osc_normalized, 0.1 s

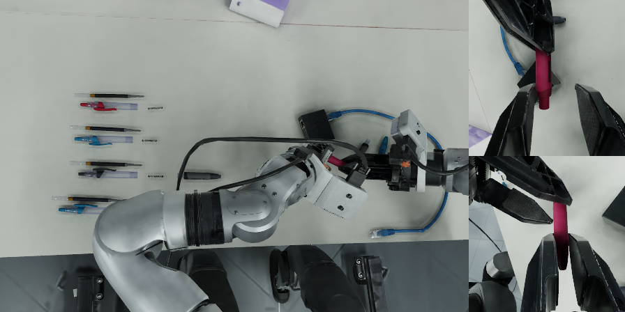R 261 -44 84, 10 86 -50, 77 -38 -51, 10. L 267 -2 78, 33 -55 -77, -74 35 -57, 31. Camera 133 212 701, 21 -13 -97, 3 -99 14

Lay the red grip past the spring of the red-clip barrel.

[0.000, 0.000, 0.000, 0.000, 0.000, 0.000, 1.00, -0.001, 0.001, 0.002, 0.005, 0.006, 0.004, 0.26]
